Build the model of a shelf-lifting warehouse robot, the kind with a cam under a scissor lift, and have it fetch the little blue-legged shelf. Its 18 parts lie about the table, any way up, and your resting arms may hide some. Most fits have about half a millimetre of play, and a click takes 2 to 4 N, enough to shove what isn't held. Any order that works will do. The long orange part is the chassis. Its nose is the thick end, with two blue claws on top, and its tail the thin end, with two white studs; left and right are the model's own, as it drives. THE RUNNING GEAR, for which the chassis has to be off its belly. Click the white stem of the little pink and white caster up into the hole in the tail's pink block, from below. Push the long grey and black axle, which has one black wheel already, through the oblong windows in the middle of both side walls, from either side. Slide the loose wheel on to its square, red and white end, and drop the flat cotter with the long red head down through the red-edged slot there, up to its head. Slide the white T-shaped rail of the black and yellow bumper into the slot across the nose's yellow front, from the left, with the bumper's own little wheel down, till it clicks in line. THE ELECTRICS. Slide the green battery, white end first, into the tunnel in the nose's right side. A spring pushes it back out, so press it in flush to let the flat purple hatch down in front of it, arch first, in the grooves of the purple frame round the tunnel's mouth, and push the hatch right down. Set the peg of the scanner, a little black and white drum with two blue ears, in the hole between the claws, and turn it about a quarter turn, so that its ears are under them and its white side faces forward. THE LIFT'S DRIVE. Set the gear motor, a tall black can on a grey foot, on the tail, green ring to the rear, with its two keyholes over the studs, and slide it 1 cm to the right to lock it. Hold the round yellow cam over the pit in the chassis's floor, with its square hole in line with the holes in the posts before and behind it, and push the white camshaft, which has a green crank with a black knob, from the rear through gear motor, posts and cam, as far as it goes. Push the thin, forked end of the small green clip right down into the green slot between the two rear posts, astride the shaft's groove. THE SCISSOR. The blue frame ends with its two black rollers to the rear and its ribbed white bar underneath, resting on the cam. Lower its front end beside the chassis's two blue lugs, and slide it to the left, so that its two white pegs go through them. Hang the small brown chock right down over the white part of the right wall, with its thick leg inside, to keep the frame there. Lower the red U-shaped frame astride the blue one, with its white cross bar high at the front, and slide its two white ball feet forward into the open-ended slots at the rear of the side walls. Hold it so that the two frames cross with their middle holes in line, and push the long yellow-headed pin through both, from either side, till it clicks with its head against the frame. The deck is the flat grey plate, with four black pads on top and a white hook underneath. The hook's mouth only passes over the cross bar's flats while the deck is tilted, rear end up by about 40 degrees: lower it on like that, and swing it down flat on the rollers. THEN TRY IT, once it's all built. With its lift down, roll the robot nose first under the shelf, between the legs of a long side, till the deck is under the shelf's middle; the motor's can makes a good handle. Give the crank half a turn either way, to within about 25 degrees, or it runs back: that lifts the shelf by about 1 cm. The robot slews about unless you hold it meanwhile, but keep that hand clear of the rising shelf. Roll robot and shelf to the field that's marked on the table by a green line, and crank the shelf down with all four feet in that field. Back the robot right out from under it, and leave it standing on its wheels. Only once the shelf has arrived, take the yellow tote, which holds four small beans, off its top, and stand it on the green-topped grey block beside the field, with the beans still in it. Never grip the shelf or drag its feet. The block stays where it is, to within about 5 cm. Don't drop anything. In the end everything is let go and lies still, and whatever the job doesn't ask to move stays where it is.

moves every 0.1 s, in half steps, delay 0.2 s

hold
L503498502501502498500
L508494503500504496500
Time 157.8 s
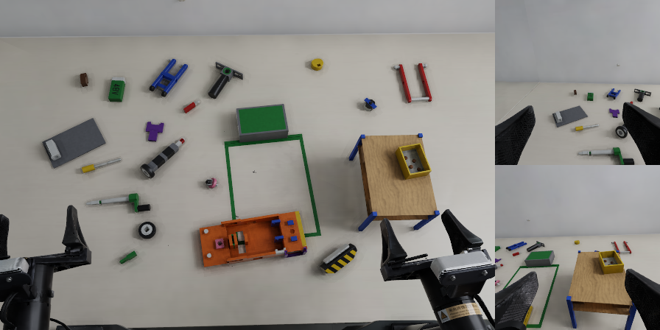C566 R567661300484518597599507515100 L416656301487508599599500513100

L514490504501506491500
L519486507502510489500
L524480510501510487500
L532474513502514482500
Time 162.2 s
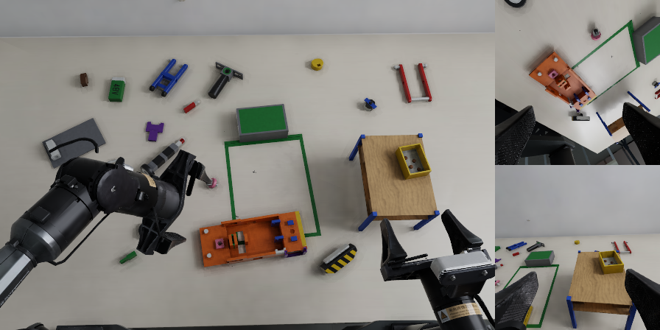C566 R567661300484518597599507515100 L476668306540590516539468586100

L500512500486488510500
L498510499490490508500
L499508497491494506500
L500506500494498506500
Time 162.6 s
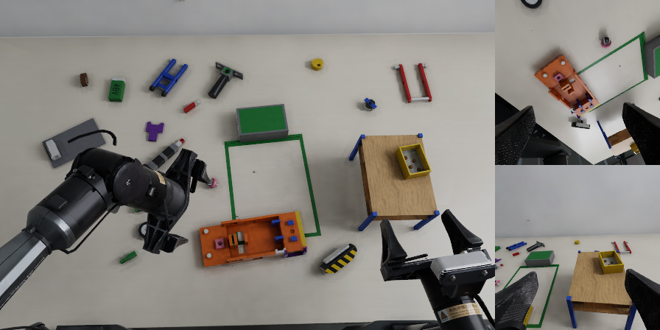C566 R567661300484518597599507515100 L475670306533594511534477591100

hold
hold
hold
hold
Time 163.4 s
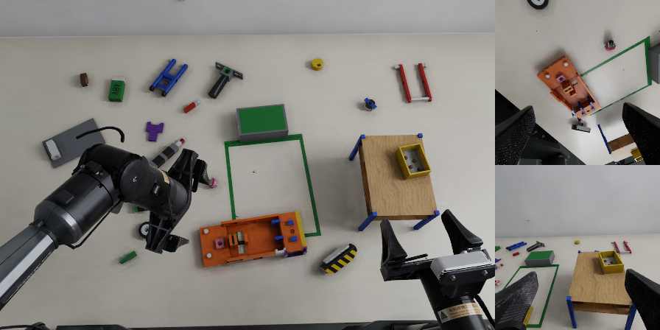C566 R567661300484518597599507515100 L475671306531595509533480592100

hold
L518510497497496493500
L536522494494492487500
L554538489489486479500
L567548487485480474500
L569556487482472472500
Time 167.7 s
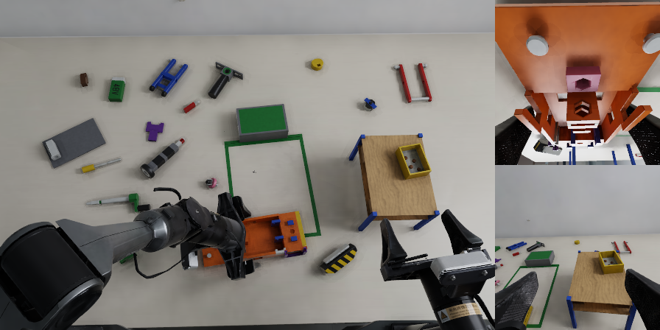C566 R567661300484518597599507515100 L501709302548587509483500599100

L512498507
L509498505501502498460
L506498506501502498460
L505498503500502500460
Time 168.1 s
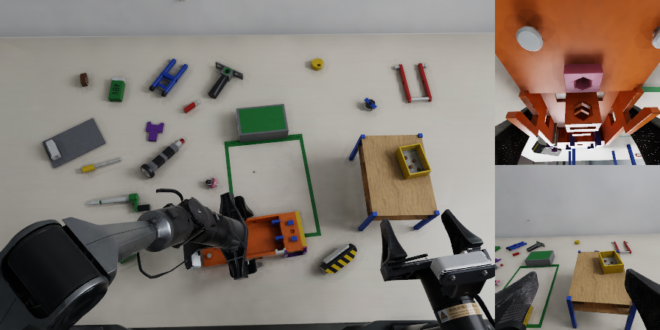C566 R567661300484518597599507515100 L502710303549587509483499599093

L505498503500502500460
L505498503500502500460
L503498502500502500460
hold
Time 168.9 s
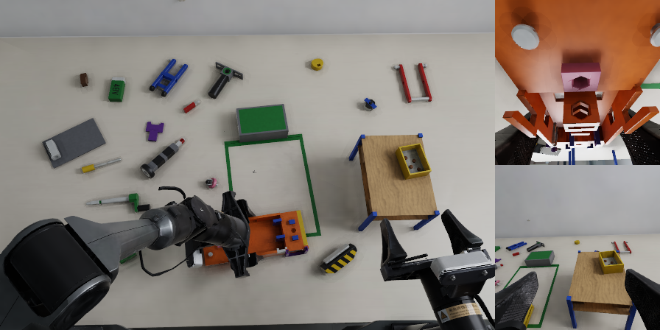C566 R567661300484518597599507515100 L503710303549587509484499599080

R488510500486494496500
R476518497471486494500
R464524494458478488500
R452530489448470482500
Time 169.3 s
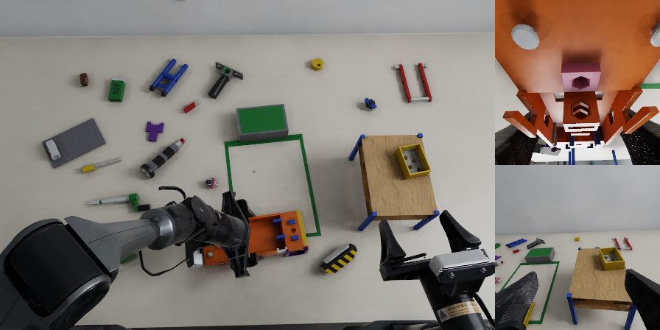C566 R566663300482523596598507516100 L503710303549587509484499599080

R445538482438466475500
R443540474434462471500
R443540467432460465500
R448538463436460463500
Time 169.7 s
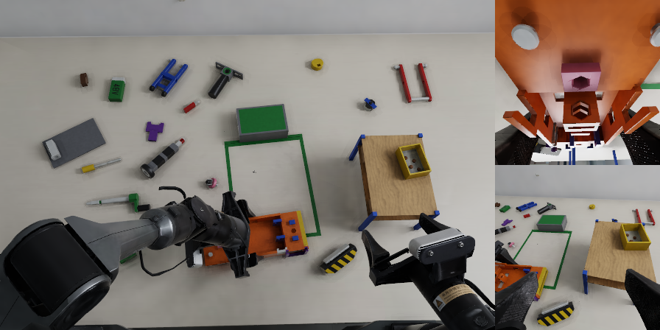C566 R559668298472553580595506530100 L503710303549587509484499599080

R453534462440462463500
R462528462450468467500
R471520468461472471500
R481512477475480480500
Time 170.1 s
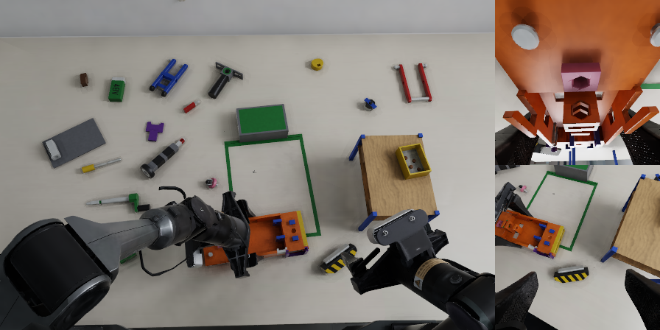C566 R550674292472583549588502548100 L503710303549587509484499599080

R491504488487488490500
R494500494496494495500
R495498497
R496498500
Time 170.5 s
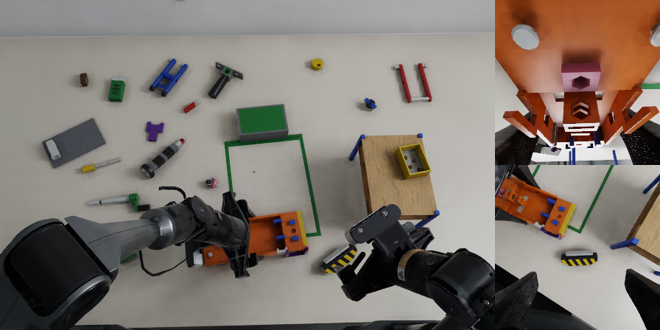C566 R548677289476591534583501556100 L503710303549587509484499599080

hold
R501496503
R501496503
hold
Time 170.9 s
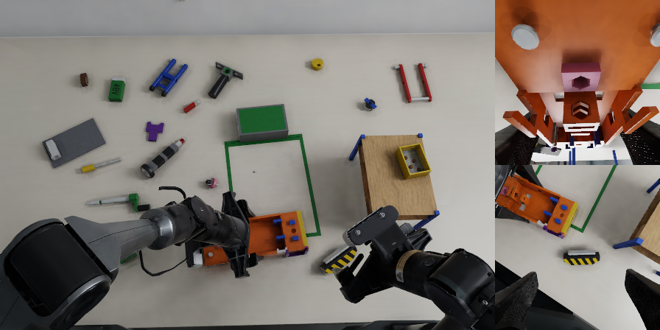C566 R547677288476591533583501556100 L503710303549587509484499599080

hold
hold
hold
R498524503
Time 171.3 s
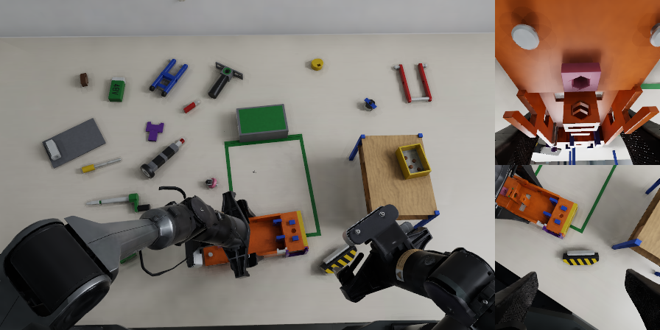C566 R547676289476591533582501557100 L503710303549587509484499599080

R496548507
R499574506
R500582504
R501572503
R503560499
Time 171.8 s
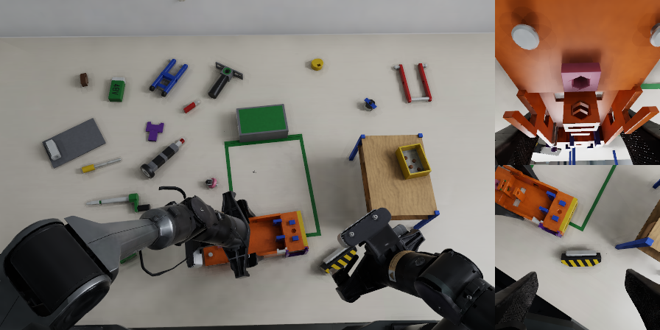C566 R547684289477592532582500557100 L503710303549587509484499599080

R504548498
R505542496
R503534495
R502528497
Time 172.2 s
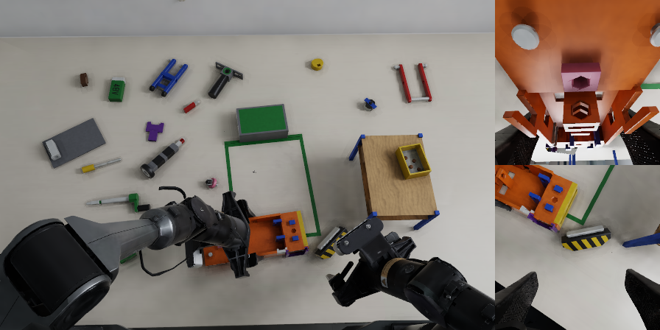C566 R547694289477592533582500558100 L503710303549587509484499599080

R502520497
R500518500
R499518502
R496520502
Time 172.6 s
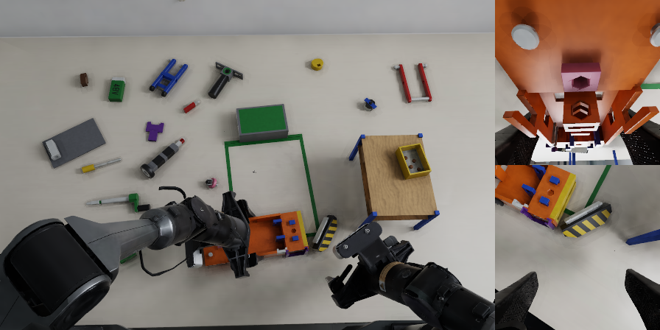C566 R548698288477592533582500557100 L503710303549587509484499599080

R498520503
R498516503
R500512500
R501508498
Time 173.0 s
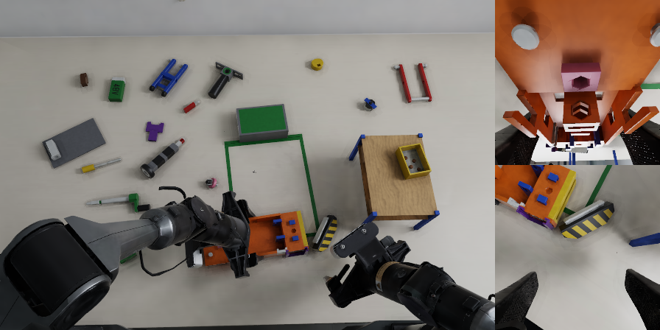C566 R547700289477592533582500557100 L503710303549587509484499599080

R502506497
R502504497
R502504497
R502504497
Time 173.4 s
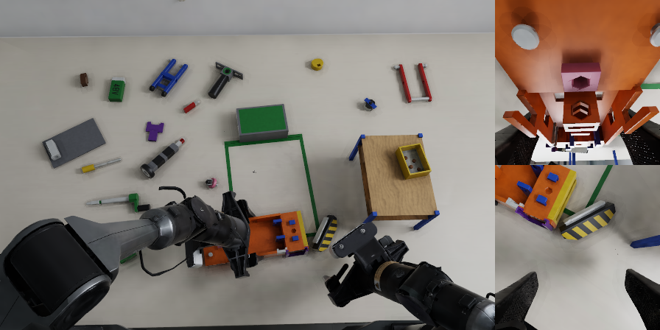C566 R547701289477591533582500557100 L503710303549587509484499599080

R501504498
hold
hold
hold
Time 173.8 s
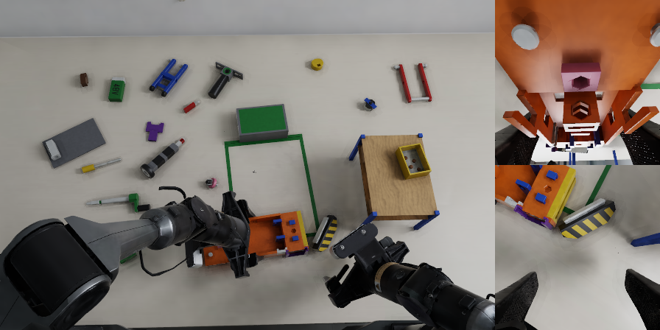C566 R547701289477591533582500557100 L503710303549587509484499599080

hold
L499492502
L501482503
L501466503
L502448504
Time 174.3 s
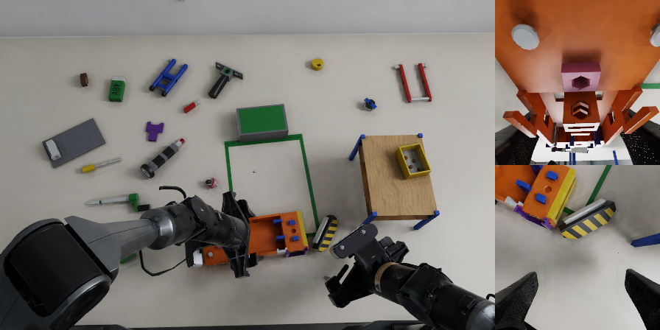C566 R547701289477591534582500557100 L503709303549587508484499599080

R502488497 L479446522504490498490
R504476493 L456452541504480498490
R505476491 L449464544504478498490
R490460501500494500500 L437476541501476498490
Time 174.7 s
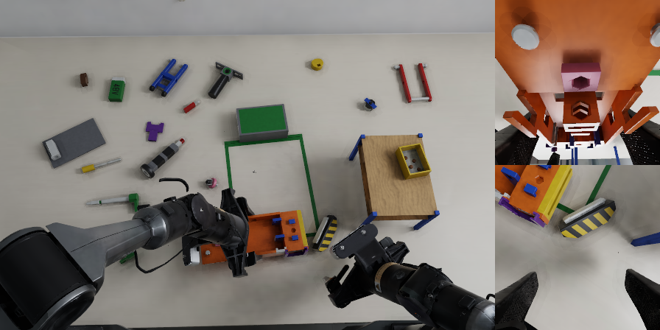C566 R548701289477592533582500557100 L501704304548587508484499599080

R478448510503490499500 L429482538501474498490
R470440514503488499500 L422482539501472498490
R466430514503486499500 L421482536501472498490
R463420510503482499500 L422484534501474498490
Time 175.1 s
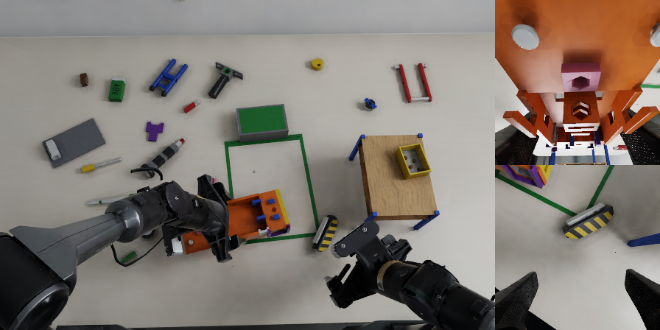C566 R546696289477592532581499558100 L491700310547587515472499596080

R465422507503482499500 L431486528501476498490
R468420499502482501500 L441488520500480500490
R469416493500482500500 L448490515502482501490
R469412490500480500500 L452490513502482501490
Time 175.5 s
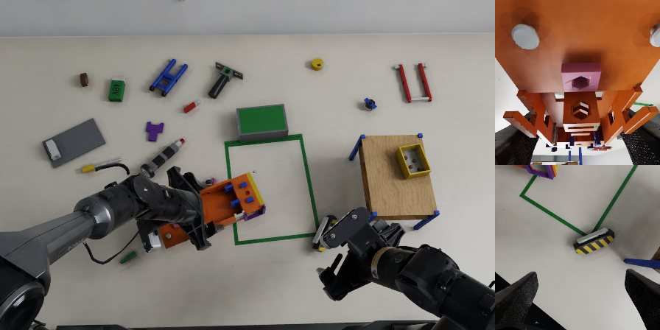C566 R541685291475591532576498565100 L479698315545587521459499591080

R472408485500478500500 L467492508501486498490
R475408480502478501500 L481494507501492498490
R478410475502478501500 L492494505
R480430487496476491500 L495494504
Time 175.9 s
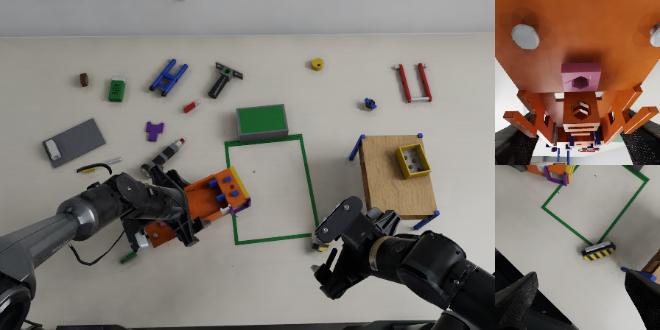C566 R536671291472591530569497572100 L473697317543587524453499589080

R477450502493474481500 L498494503
R482496522489478477500 L497494505
R489540533485486474500 L498496503
R494562541485492474500 L498498503
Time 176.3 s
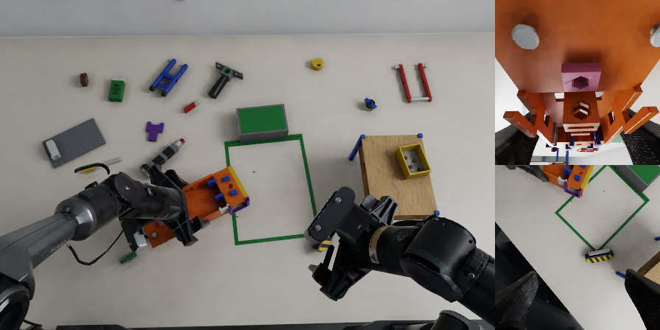C566 R532661291474593526559495580100 L473697317543587524453499588080

R498568541486494477500
R499566544488494478500
R501568543489494479500
R508570540487492480500
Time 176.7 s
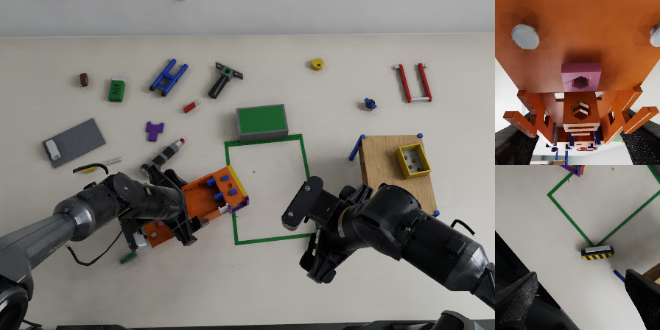C566 R531672296488598514555494583100 L472697317543587524453499588080

R514572539487492480500
R516570536487492483500
R509544527493494489500
R510538522494496491500
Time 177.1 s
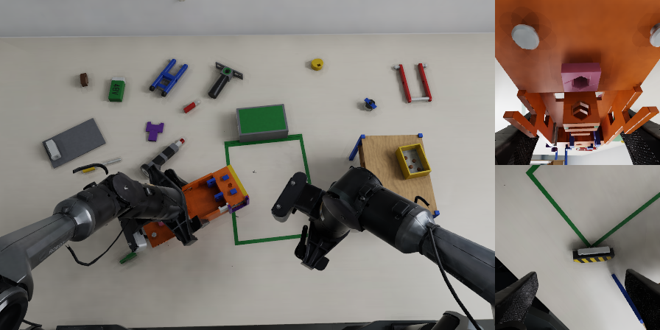C566 R533685301501600505552496585100 L473697317543587524452499588080

R510534518493496493500
R513536517491496492500
R511532516493494493500
R508524514496496495500
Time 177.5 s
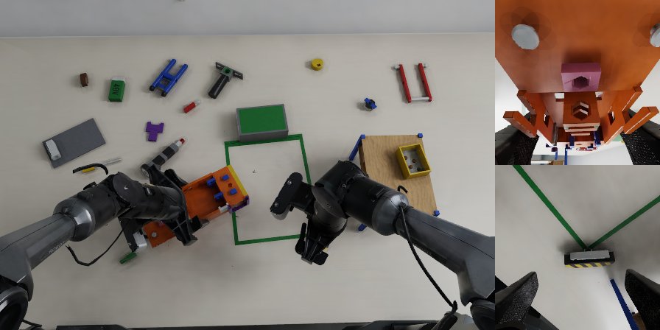C566 R535694304507600499550498586100 L473697317543587524452499588080

R506518513498496496500
R505514510498496496500
R506512509
R505510510497496498500
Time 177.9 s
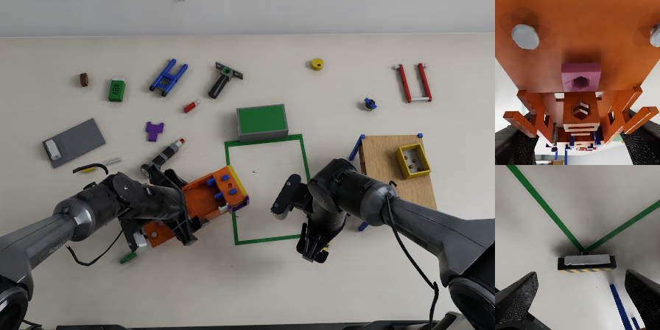C566 R537699305510599495549499587100 L473697317543587524452499588080

R506510509
R505510508497498498500
R502504508
R501500506
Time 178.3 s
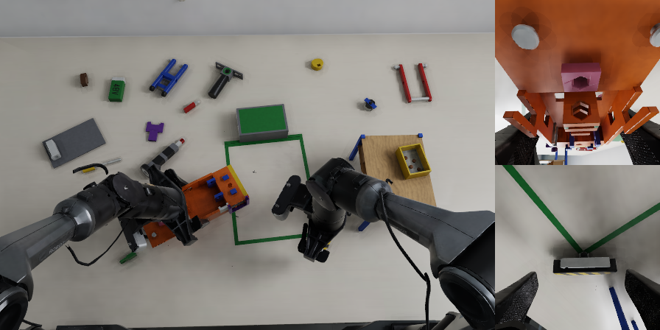C566 R538701305512599493548500588100 L473697317543587524452499588080

R500494507
R500494507
R500494507
R500494507
R499494506
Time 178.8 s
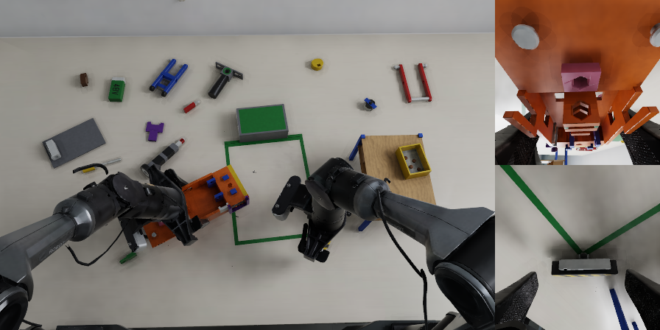C566 R538702305513599492548501588100 L473697317543587524452499588080

R500496504
hold
hold
hold
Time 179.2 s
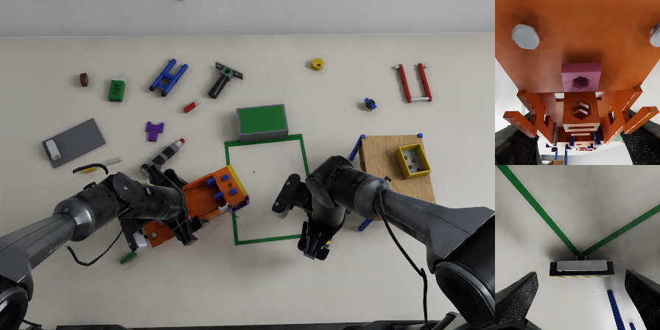C566 R538702306512599493548501588100 L473697317543587524452499588080

hold
R501510498501500503500
R504520498501502506500
R504520498
R504522493
R503524492
R502526489
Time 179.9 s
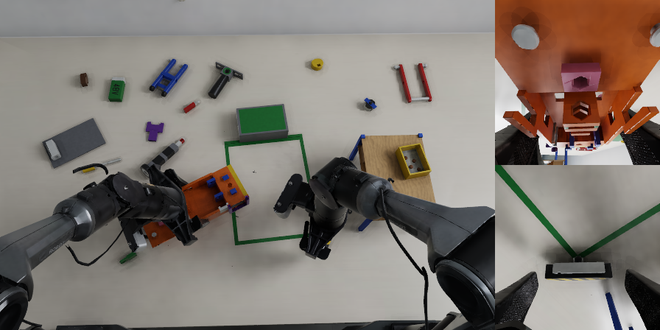C566 R538703307510599494548500588100 L473697317543587524452499588080

R504528490
R504524490
R504524490
R504524490
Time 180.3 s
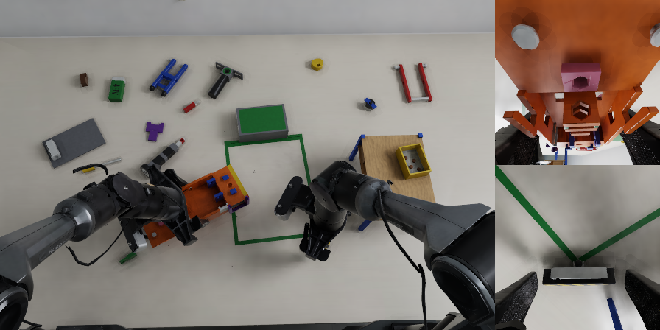C566 R538706307510599495547500588100 L473697317543587524452499588080

R504518490
R504514490
R504510490496504500460
R502510489496504500460
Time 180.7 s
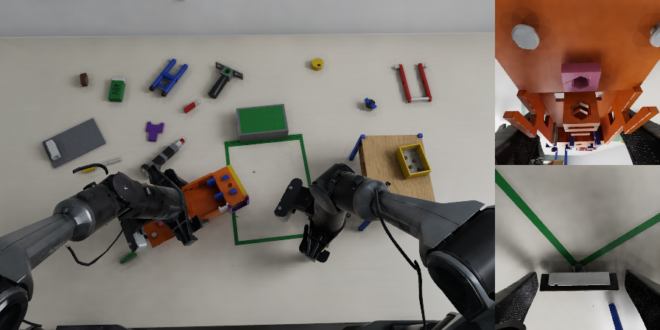C566 R539708307510599495547500588100 L473697317543587524452499588080

R502508489496502500460
R501508491497502498460
R504508490497502498460
R503508492498502499460
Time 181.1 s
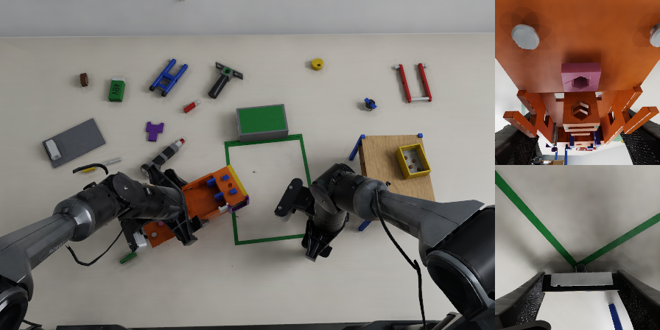C566 R539708307510599494548500588080 L473697317543587524452499588080

R503506492
R503506492
R503506492
R503506492
R503506492
R503506492
R503506492
R503506492
R501498494 L479498499500494500490
R501488498500500500490 L459494498500490500490
R500474500500502500490 L434494492500484500490
R496462502502506501490 L423494488500480500490
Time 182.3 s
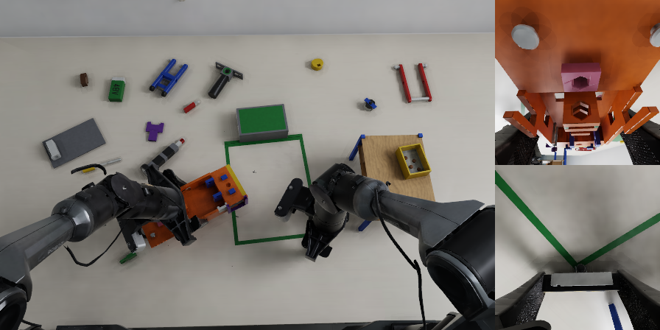C566 R539708307510599494548500588080 L471697317543587525451499587080

R495462504502506501490 L440496486500486500490
R488462516505516503490 L440498479500486500490
R481466523507526504490 L434500473500484500490
R479468527507530504490 L437502473500482500490
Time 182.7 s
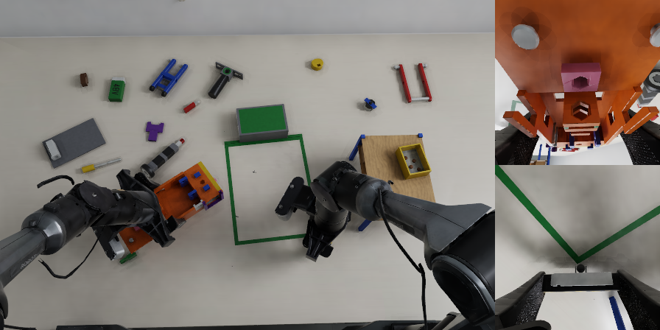C566 R539706306510599493549501587080 L459696316539587530441498581080

R478470529507536504490 L437504466498480499490
R477474530507540504490 L435504460498478499490
R484480523505532503490 L455502470498484499490
R484482523502534504490 L465504469497488498490
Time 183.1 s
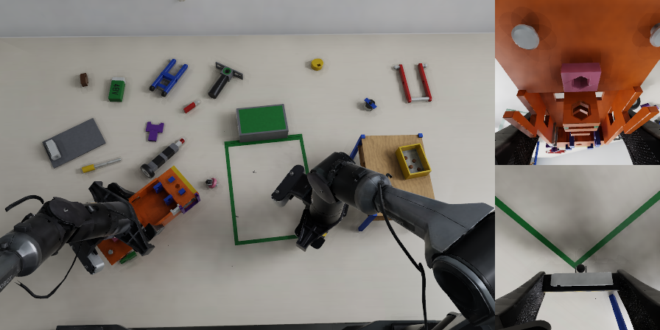C566 R536702310508600495562499578080 L448696312535587536432497573080

R483482524502538504490 L468506468497490498490
R478482529502546504490 L476506474497494498490
R477482530502548504490 L493504481
R478484529502550504490 L504502490
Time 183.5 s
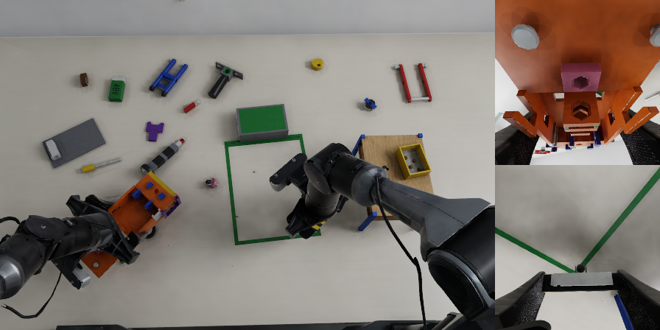C566 R533701313506600495576499565080 L440696308531587539424498566080

R479486527502550504490 L505500491
R479488527502550504490 L505500491
R479490527501550503490 L505502491
R479490527501550503490 L504502493
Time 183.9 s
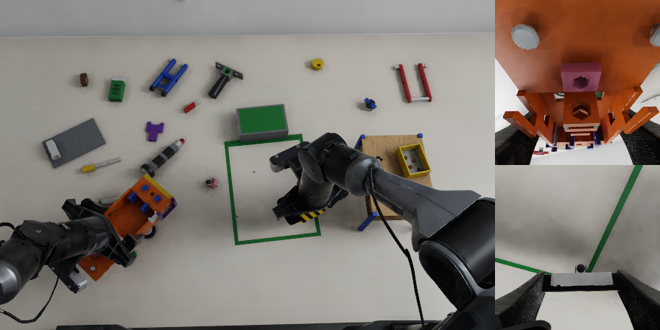C566 R530700317503600495590500543080 L439696307531587539424498565080

R479490527501548503490 L502502497
R481490526501548503490
R481490526501548503490
R481490526499550502490
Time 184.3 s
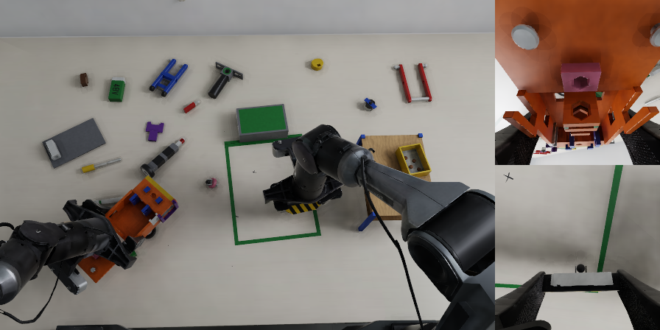C566 R527701320501600494598500518080 L440696306532587538425499566080

R480492525499550502490
R480492525498550503490
R481492526498550503490
R481492526498548503490
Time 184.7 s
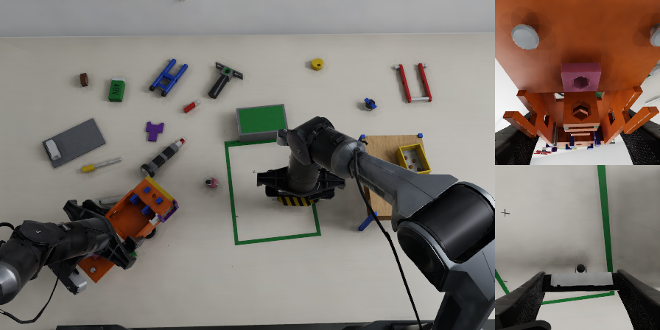C566 R524702324499600493600500491080 L440696306532587538425499566080

R481492526499548502490
R480496528499548502490
R480500528499550502490
R485512521501534503490
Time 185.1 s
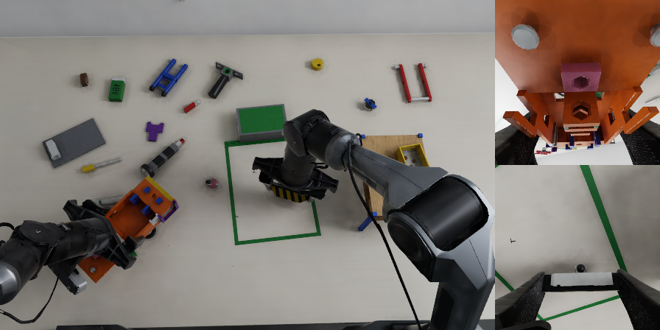C566 R521703327496600492594501466080 L440696306532587538425499566080

R492520514501520503490
R494518510503506502490
R496512510
R499504506
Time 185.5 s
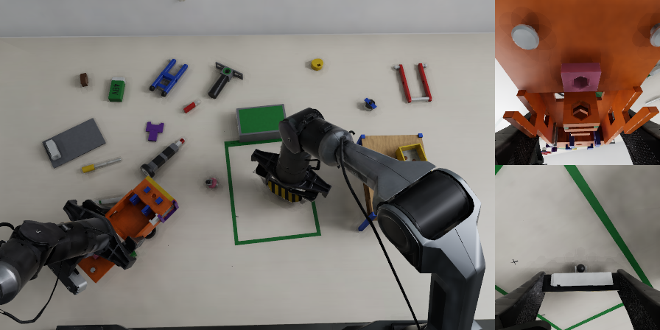C566 R519707329495599491587500450080 L440697306532587538425499566080

R497496505
R497494505502502501516
R497494505502502501516
R497494505502502501514
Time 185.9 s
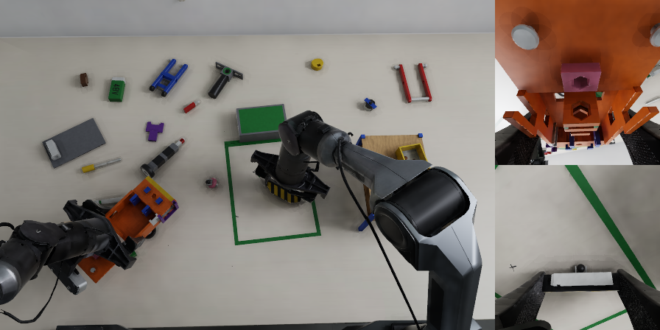C566 R519708330495600492586500450080 L440697306532587538425499566080

R497492505
R497492505
R497492505
R500488504
